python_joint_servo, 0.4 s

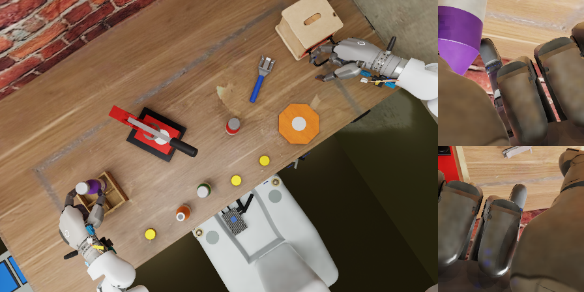R joints -72 -75 0 -79 16 24 19, 529 -419 136, 12 54 -83, -95 31 6, 39, tips -68 -138 233, -66 -187 234, -33 -144 134, -12 -146 130, 7 -153 122. L joints 60 58 15 -119 1 48 11, 592 340 110, 43 -37 -83, 65 76 0, 37, tips -56 141 219, -57 190 220, -24 149 122, -4 151 119, 16 156 110. Camera 450 -7 979, 6 -5 -100, -55 -83 1
right.servo_j([-1.256, -1.310, -0.004, -1.379, 0.278, 0.423, 0.334])
right.gripper.move(0.039)
right.move_thumb(-0.068, -0.138, 0.233)
right.move_index(-0.066, -0.187, 0.234)
right.move_middle(-0.033, -0.144, 0.134)
right.move_ring(-0.012, -0.146, 0.130)
right.move_little(0.007, -0.153, 0.122)
left.servo_j([1.040, 1.016, 0.254, -2.073, 0.009, 0.833, 0.194])
left.gripper.move(0.037)
left.move_thumb(-0.056, 0.141, 0.219)
left.move_index(-0.057, 0.190, 0.220)
left.move_middle(-0.024, 0.149, 0.122)
left.move_ring(-0.004, 0.151, 0.119)
left.move_little(0.016, 0.156, 0.110)

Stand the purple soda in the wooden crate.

right.servo_j([-1.151, -1.262, -0.009, -1.246, 0.040, 0.526, 0.406])
right.gripper.move(0.038)
left.servo_j([1.037, 1.015, 0.256, -2.069, 0.010, 0.830, 0.195])
left.gripper.move(0.001)
